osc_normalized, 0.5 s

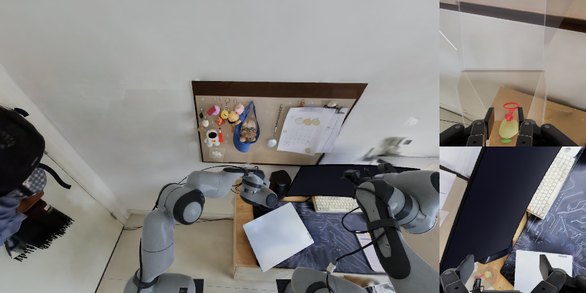R 356 -494 449, 49 1 -87, -79 -42 -45, 90. L 577 -92 126, 69 20 -69, 27 -96 -1, 36. Camera -63 75 1153, 70 1 -71, 0 -100 -2

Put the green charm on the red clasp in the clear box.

[0.000, 0.000, 0.000, 0.000, 0.000, 0.000, -1.00, -0.002, 0.002, -0.002, 0.000, 0.000, 0.000, 0.20]
